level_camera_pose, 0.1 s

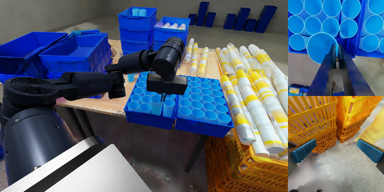R 700 700 5, 55 67 51, 67 2 -74, 92. L 94 455 497, 1 96 28, 99 3 -13, 5. Base. Head 48 41. Camera 645, 0 66 75, 100 0 0
R675675251555567551567502426092 L524614374501596528599503487005 B500500500 E500500

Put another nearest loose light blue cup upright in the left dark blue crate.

L523622374501596528599503487000 E499500
